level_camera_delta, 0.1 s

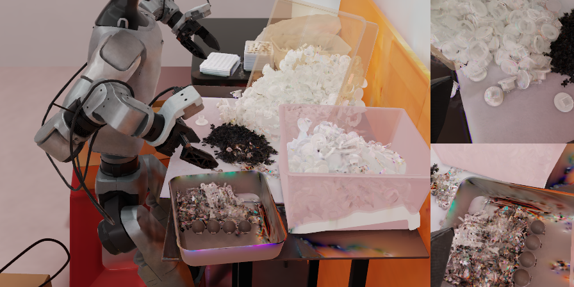R -21 526 935, 74 58 33, 36 6 -93, 82. L -15 543 1493, 73 60 -33, -39 -2 -92, 82. Camera 698, 0 48 88, 100 0 0

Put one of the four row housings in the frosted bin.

L501509502501499503489
